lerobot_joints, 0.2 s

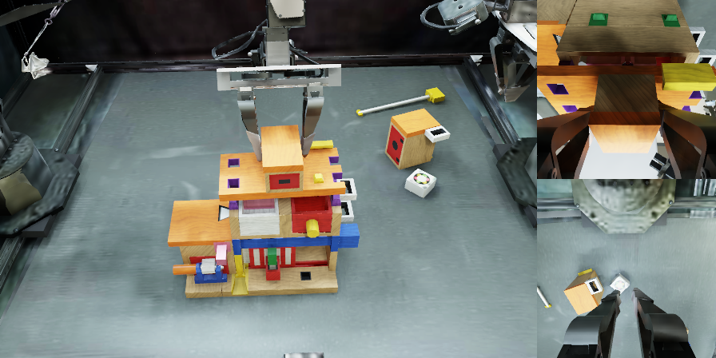R joints -1 -39 38 1 90 1, -3 -311 210, 0 0 -100, -100 1 0, 11. L joints 1 21 -15 -30 83 -89, -111 6 198, -50 -3 -87, 5 -100 0, 45. Camera -562 8 586, 72 3 -70, 1 -100 -3
{"right_j1.pos": -0.5, "right_j2.pos": -39.3, "right_j3.pos": 37.6, "right_j4.pos": 0.6, "right_j5.pos": 90.0, "right_j6.pos": 1.1, "right_grip.pos": 17, "left_j1.pos": 1.1, "left_j2.pos": 21.1, "left_j3.pos": -15.0, "left_j4.pos": -30.4, "left_j5.pos": 83.3, "left_j6.pos": -89.5, "left_grip.pos": 75}

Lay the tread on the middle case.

{"right_j1.pos": -0.5, "right_j2.pos": -39.3, "right_j3.pos": 37.6, "right_j4.pos": 0.6, "right_j5.pos": 90.0, "right_j6.pos": 1.1, "right_grip.pos": 16, "left_j1.pos": 0.7, "left_j2.pos": 21.1, "left_j3.pos": -14.7, "left_j4.pos": -30.8, "left_j5.pos": 83.3, "left_j6.pos": -89.0, "left_grip.pos": 0}
